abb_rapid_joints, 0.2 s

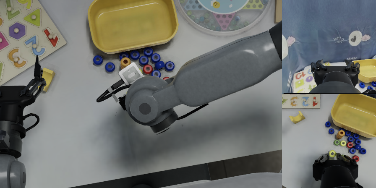R joints 15 59 -90 118 129 -8 61, 318 -28 48, 23 12 -97, 43 -90 0, 27. L joints 97 -75 -35 -128 -11 18 2, 419 218 213, 95 -13 -28, -14 -99 -1, 89. Camera 130 -20 1080, 18 -3 -98, -18 -98 0
T_ROB_R: MoveAbsJ [15.2,58.6,-89.8,118.1,128.8,-8.1,60.9], vmax, fine, tool0;
T_ROB_R: g_MoveTo 27.0;
T_ROB_L: MoveAbsJ [97.2,-74.5,-34.7,-128.4,-10.9,18.3,1.9], vmax, fine, tool0;
T_ROB_L: g_MoveTo 89.4;

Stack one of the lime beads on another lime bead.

T_ROB_R: MoveAbsJ [17.4,55.1,-94.3,124.9,122.3,-12.7,58.6], vmax, fine, tool0;
T_ROB_R: g_MoveTo 7.0;
